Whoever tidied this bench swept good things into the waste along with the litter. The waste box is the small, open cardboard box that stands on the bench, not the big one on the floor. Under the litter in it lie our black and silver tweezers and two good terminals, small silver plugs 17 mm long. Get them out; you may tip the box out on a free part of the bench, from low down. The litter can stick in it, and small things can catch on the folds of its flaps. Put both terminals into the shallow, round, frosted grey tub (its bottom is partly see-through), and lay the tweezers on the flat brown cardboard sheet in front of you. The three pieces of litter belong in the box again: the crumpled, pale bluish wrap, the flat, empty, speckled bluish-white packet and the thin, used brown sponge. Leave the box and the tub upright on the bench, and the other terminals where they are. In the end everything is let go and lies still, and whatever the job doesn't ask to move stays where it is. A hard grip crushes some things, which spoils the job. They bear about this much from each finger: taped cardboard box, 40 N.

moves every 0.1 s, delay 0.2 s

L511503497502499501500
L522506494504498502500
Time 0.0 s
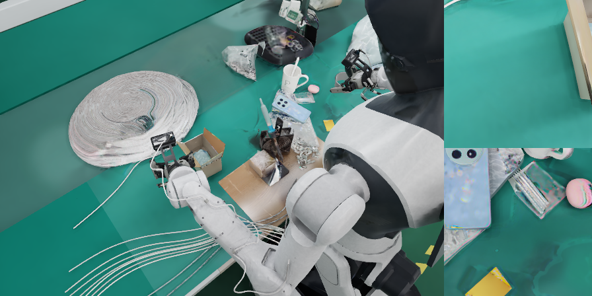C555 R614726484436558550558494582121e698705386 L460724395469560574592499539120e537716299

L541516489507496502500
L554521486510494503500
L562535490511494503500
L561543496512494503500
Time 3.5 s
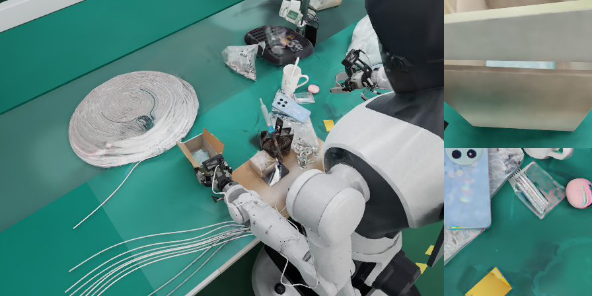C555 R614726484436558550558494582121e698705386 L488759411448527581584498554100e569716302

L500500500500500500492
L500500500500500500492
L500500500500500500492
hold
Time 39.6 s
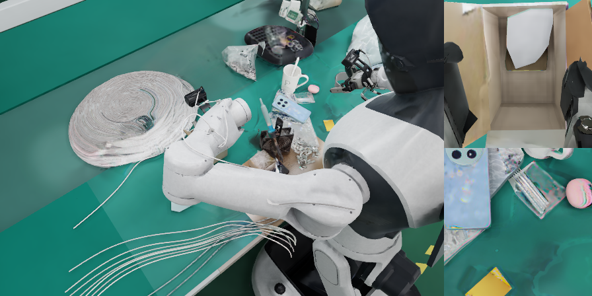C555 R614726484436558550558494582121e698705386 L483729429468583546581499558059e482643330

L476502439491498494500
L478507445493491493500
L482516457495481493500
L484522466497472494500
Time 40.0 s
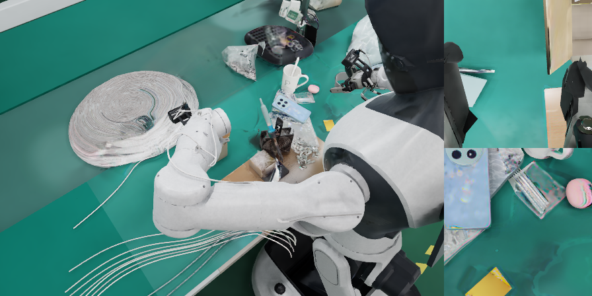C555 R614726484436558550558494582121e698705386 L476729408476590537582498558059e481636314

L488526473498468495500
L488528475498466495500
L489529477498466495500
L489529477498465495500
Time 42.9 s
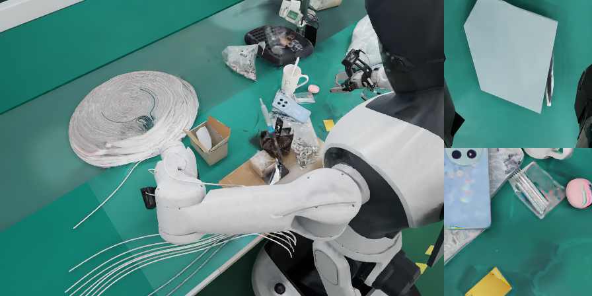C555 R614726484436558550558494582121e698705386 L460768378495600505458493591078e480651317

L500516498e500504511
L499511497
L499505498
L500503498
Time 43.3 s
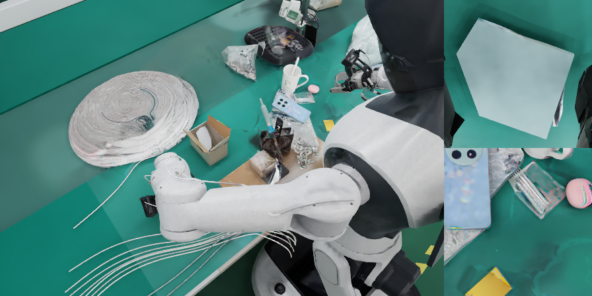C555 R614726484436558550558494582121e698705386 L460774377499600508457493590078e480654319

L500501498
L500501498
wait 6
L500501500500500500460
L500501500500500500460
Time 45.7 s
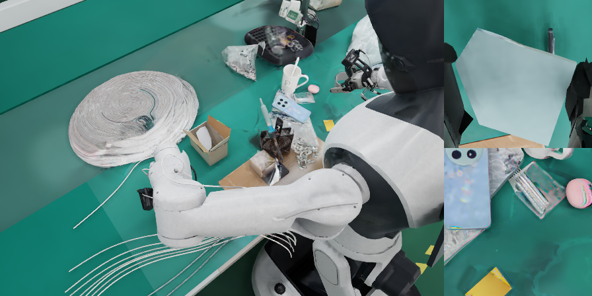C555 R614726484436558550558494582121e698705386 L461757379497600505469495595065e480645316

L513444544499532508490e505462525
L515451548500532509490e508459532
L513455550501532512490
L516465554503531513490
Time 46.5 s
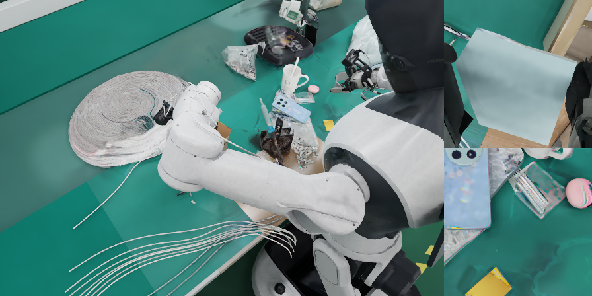C555 R614726484436558550558494582121e698705386 L475725420476595521554495584065e487625337

L517506553512519515490
L514520537514513515490
L511529525517509516490
L508537509515505514490
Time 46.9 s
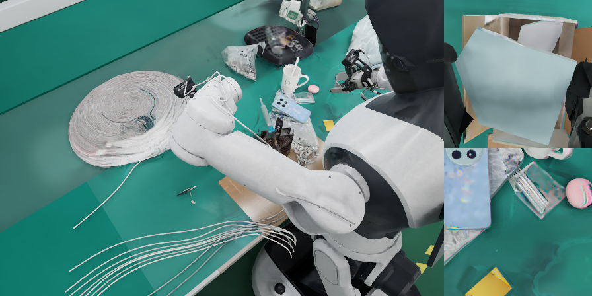C555 R614726484436558550558494582121e698705386 L480725442463581546575497566065e490629348

L507538500514502511490
L504531498512500509490
L503527496509500507490
L501517498506500505490e503519507
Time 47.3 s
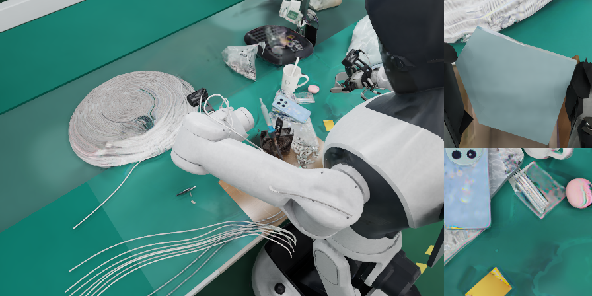C555 R614726484436558550558494582121e698705386 L482738445452561563579498562065e489643351

L501512499503500502490e504509507
L500504500
hold
hold
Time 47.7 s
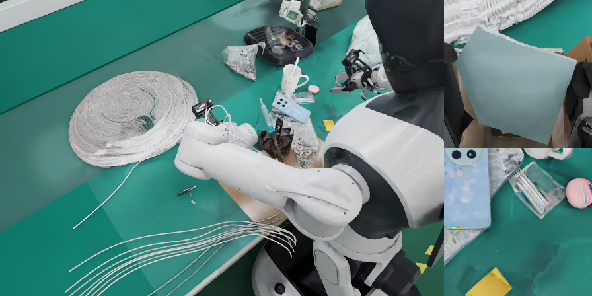C555 R614726484436558550558494582121e698705386 L483742444450555567579498561065e489650353

hold
L499500500500500501514
L499499500500500501507
L500500500500500500505
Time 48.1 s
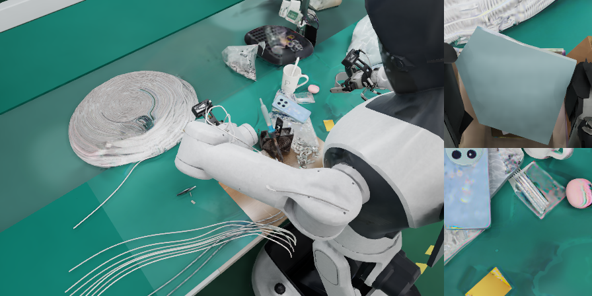C555 R614726484436558550558494582121e698705386 L482742444449555567579498561065e489650353

hold
hold
hold
hold
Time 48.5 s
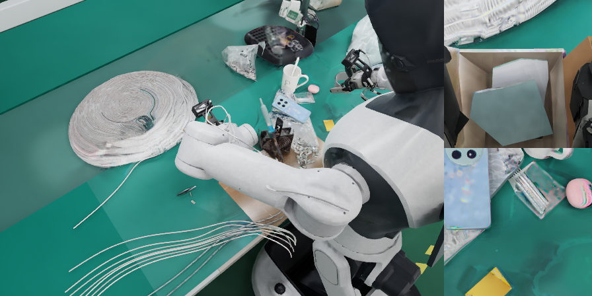C555 R614726484436558550558494582121e698705386 L482742444449554567579498561072e489650353

L502490497497500498469
L505480493494499495469
L504463484490500492480
L504456476486502489500
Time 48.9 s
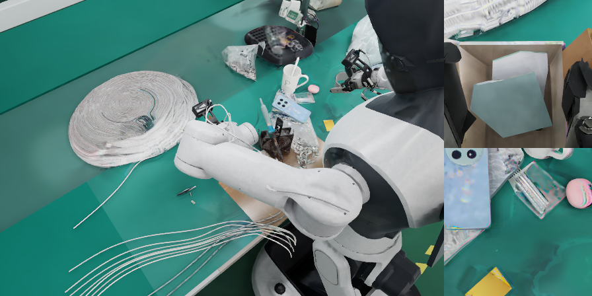C555 R614726484436558550558494582121e698705386 L484740442451560563578498562044e489644350

L492462462486505490500
L483475450486507491500
L476492437485506491500
L475497437486505491500
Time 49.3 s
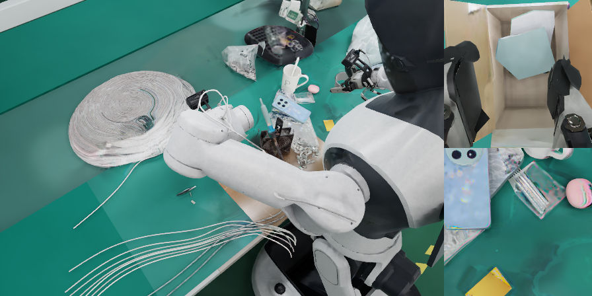C555 R614726484436558550558494582121e698705386 L483729427467580551582498556041e487626338

L478512438486501491500
L481523441488497492500
L489539448490492493500e490520480
L493548454491488494500e487530487
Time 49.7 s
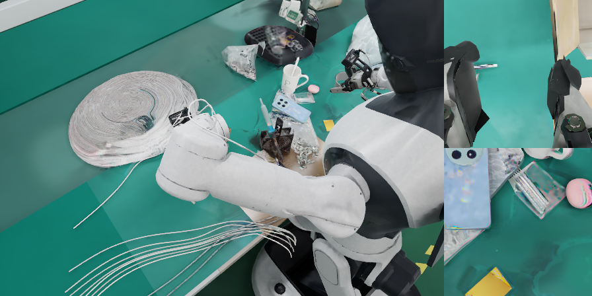C555 R614726484436558550558494582121e698705386 L477732405479591537585498553041e487619324

L500551461493487494500
L500547466494488495500
L500538473495491496500
L499531478496493497500
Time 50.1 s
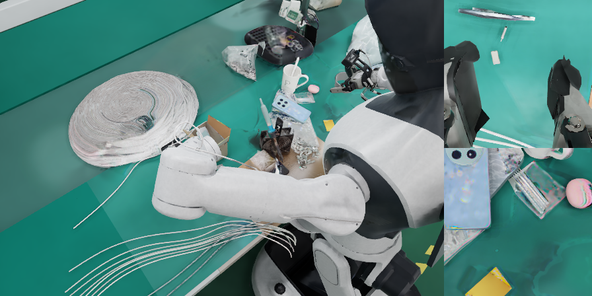C555 R614726484436558550558494582121e698705386 L474750388482596523575498566041e483628320

L499520487498495499500
L500513491499496499500e497512497
L500506497e498508496
L499503499
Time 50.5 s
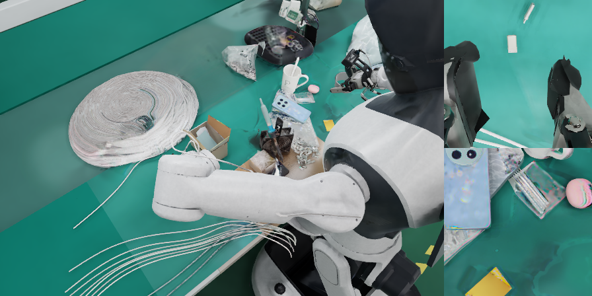C555 R614726484436558550558494582121e698705386 L474761380484597517569499572041e482634321

hold
hold
hold
hold
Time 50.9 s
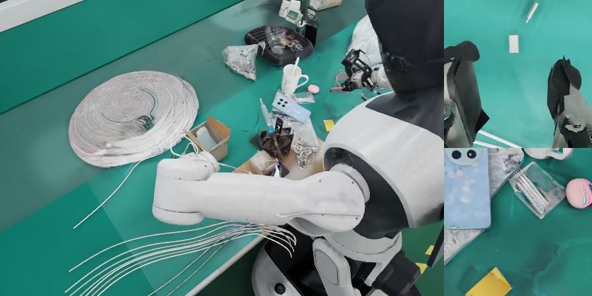C555 R614726484436558550558494582121e698705386 L474762380484597517568499573041e481636321

L500506499495500496481
L501513498491500492481
L499519501490500490488
L499522500489500489500
L498522500492500493500
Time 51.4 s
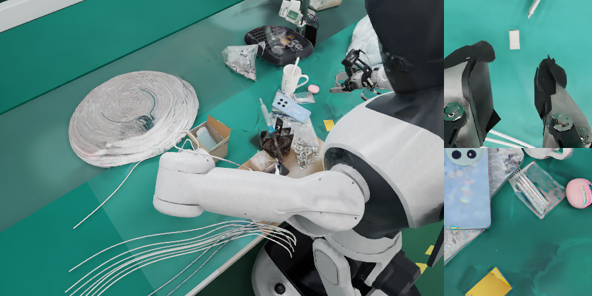C555 R614726484436558550558494582121e698705386 L475767379494600507568499574023e482638327

L498521501497500497500
L501515499e500514504
L501510499
L501504501
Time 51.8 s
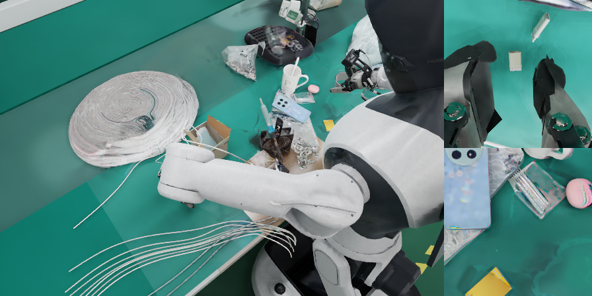C555 R614726484436558550558494582121e698705386 L474774379501600500568500574023e482643334

hold
hold
hold
hold
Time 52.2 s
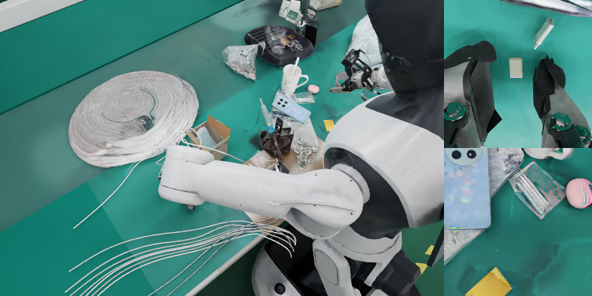C555 R614726484436558550558494582121e698705386 L474775378501600499567499574023e482645334

L500501501500500500478
L500502500500500500478
L500502500500500500489
L500501500500500500495
L500501500500500500495
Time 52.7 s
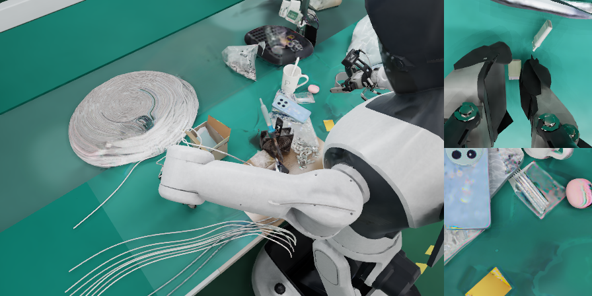C555 R614726484436558550558494582121e698705386 L474776379501600499568499574006e482645334

L500501499500500500495
hold
L501491499
L502480499
L508468501500495500495
L516463503500490501495
L536472506501482500495
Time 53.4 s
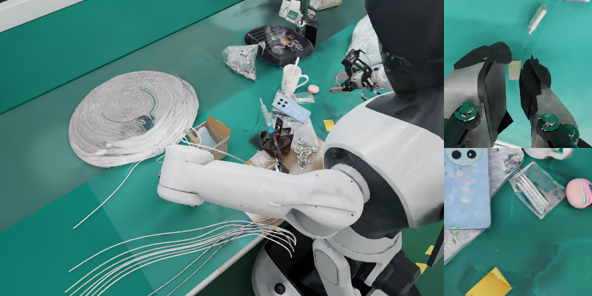C555 R614726484436558550558494582121e698705386 L476771378501600499567500575006e482642332

L551482509501475500495e496508478
L564492508500471499495e496523483
L569497508501469498495
L568499506501470498495
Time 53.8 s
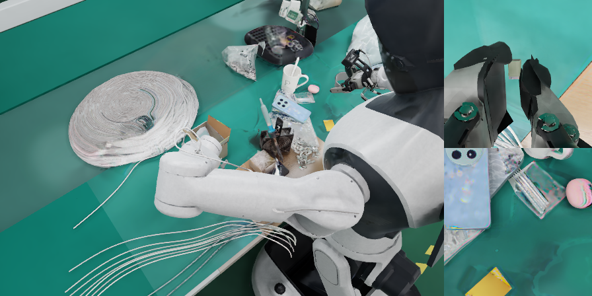C555 R614726484436558550558494582121e698705386 L493761381499600499534501594006e481642326

L567500505500469499495
L564500504500471499495e504514528
L561501503499473499495e505513532
L547508502499481500495
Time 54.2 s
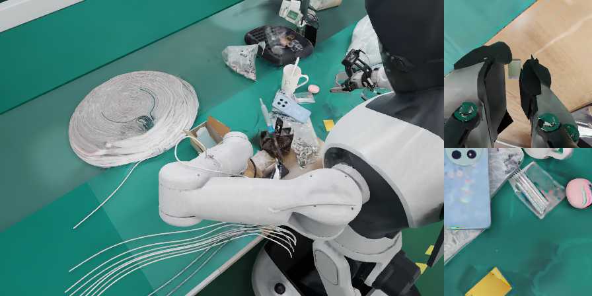C555 R614726484436558550558494582121e698705386 L513761383501600501497499600006e481650327

L537515504500484500495
L525522501500489499495
L516525500500494499495
L507523500
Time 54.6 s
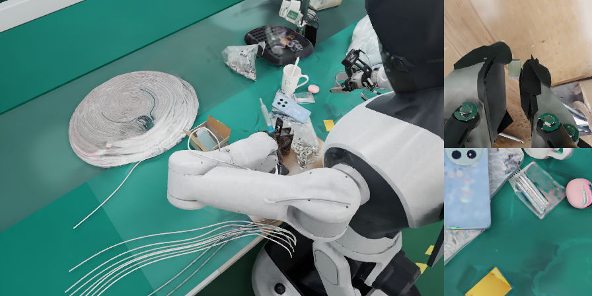C555 R614726484436558550558494582121e698705386 L532766384501600501467499594006e484657338

L504519499
L500513499
L500509499
L500504500
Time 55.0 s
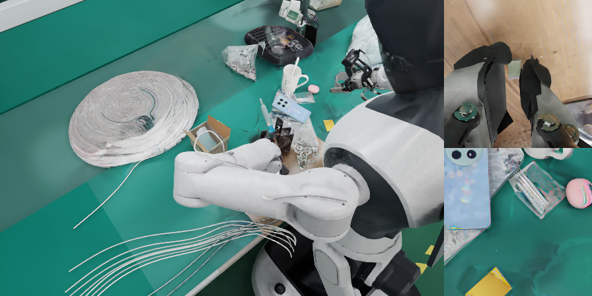C555 R614726484436558550558494582121e698705386 L534773384501600501465499594006e485662341

Le500505497
Le500504497
hold
hold
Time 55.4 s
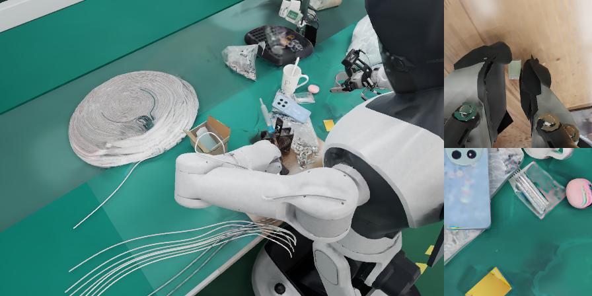C555 R614726484436558550558494582121e698705386 L534775384501600501465500594006e486664341

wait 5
L500500500500500500514
L500500500500500500512
L500500500500500500509
hold
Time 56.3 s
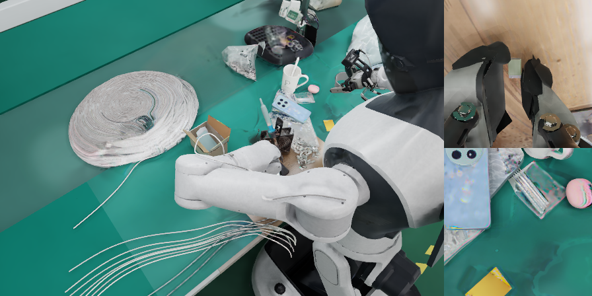C555 R614726484436558550558494582121e698705386 L534775384501600501465500594012e486664341

hold
hold
R496500497498496496460 L499489500
R492500494495493491460 L499478500
R485499490492487484460 L494467502500504501500
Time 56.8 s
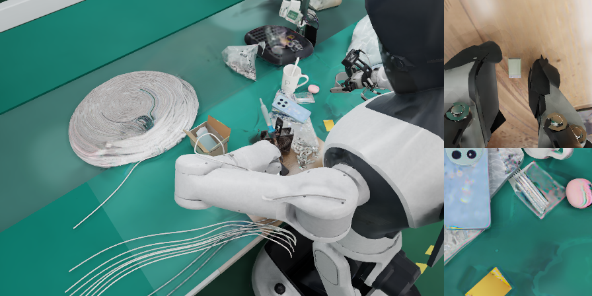C555 R614727484436560548556494583110e699703391 L534773384501600500465500594016e485662340

R480498487490483478460 L488462502501509502500
R476495483490479475460 L475471504502517503500
R475495478490477475460 L466483503503524504500
R476495465493476474473e481439587 L456494500502529505500e494488474
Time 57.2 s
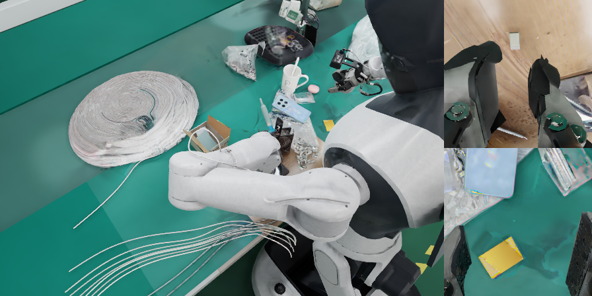C555 R608728478446580527539495592057e700698410 L530762384500600501474499597016e483656336

R477494455495476475487e463459571 L453499499502532505500e495490474
R480495442498475477500e459460559 L451502499502532505500
R478494432499474479500e451452558 L451502498501532506500
R478494422501474481500e442443557 L449502498501533506500
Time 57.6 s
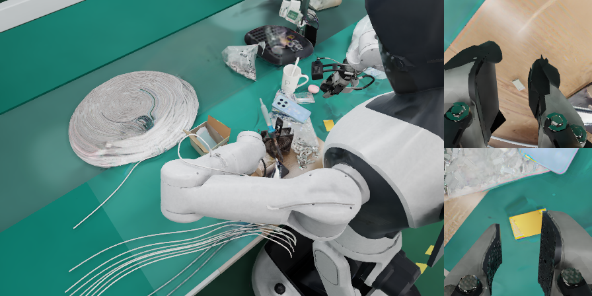C555 R598727464468595503509500600024e693682440 L514759386495600507519494598016e481650328

R479496415503474481500e426440555 L448502498502534506500e502467501
R476498411504474482500e409444550 L445502498502535506500e503467503
R474501411506475483500e393449542 L445501496501534507500
R470504419507479487500e387461527 L452501498501530506500
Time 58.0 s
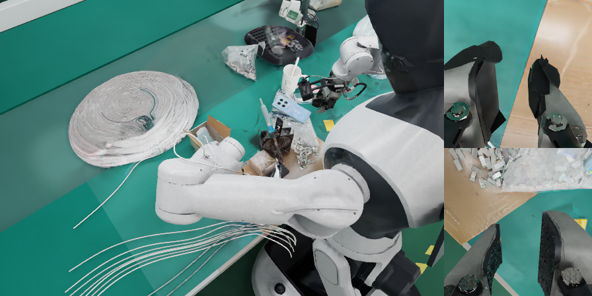C555 R588726442480598494487504599024e676673454 L496761387494599515564493577016e481642324

R465506432506485493500e396477507 L457501498501527506500
R459512446502491499500 L466501499501521505500
R455517451500494501500 L473501499500516503500e500501497
R455527456499497502500 L483501499500511502500e499503496
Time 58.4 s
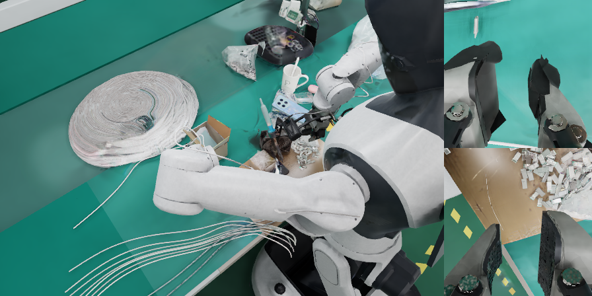C555 R574727413494600496466502594024e639663462 L479761387493598520590497543016e482635325

R454534460498499504500e448511476 L489501500501506501500
R456542468498501504500e459513476 L497501499500503500500
R457546476499501505500 L498501498
R461545480498502504500
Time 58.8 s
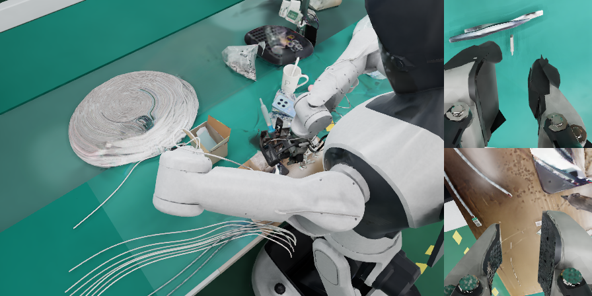C555 R554738396489599494462501593024e616668454 L473761387494597522596500530016e482635324

R466542480498501503500
R472534484498501503500
R478528487498501502500
R486519492
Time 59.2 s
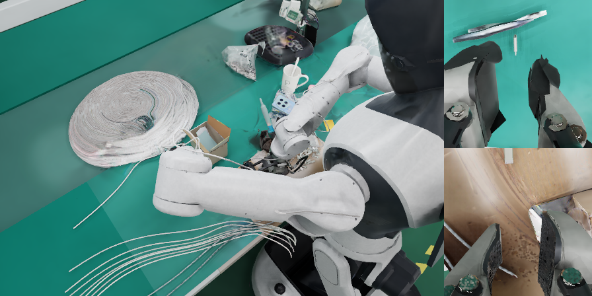C555 R538755388482598492464501593024e606676445 L472761387494597522596500529016e482635324

R491512494500501501500
R496506497
R499502498
hold
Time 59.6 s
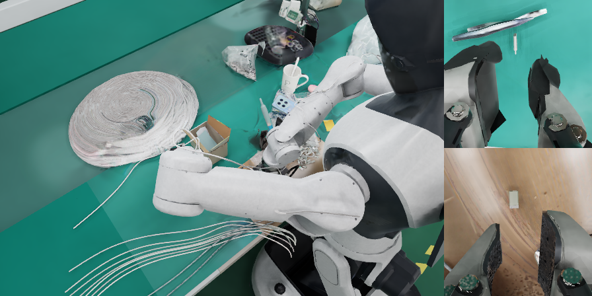C555 R533761385480598491465501594023e602680440 L473761387494597522596500529016e482635324

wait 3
R501507499502500494500 L501507498494500498500
R503512497504500489500 L501514496488500496500
R503517495505499486500 L501520498486501496500
R503520495505499485500 L500523497486500496500
